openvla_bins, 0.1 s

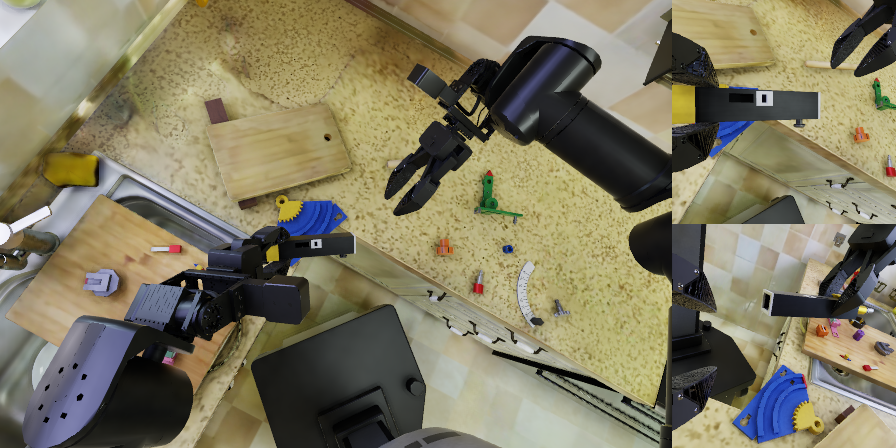R 107 -38 647, -59 71 38, -15 -56 81, 55. L -88 41 599, 36 -21 91, 3 98 21, 32. Camera 799, 14 -19 -97

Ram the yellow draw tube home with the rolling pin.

125 130 125 125 127 128 153 129 128 127 130 127 130 0
